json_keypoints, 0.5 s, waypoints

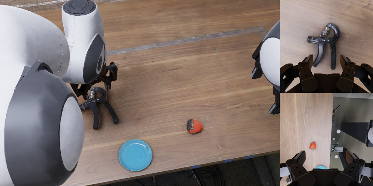R 329 -244 316, 1 1 -100, -100 -3 -1, 85. L 540 122 110, 0 0 -100, 30 -95 0, 58. Camera 19 95 893, 53 -10 -84, -19 -98 0
{"right": {"points": [327.9, -244.7, 435.8, 381.1, -242.2, 316.1, 276.2, -245.5, 315.5]}, "left": {"points": [539.6, 121.7, 230.2, 551.5, 85.3, 110.1, 528.0, 159.2, 110.4]}}

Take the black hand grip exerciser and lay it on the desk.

{"left": {"points": [534.1, 119.1, 139.0, 546.4, 68.1, 19.1, 522.9, 170.1, 19.0]}}
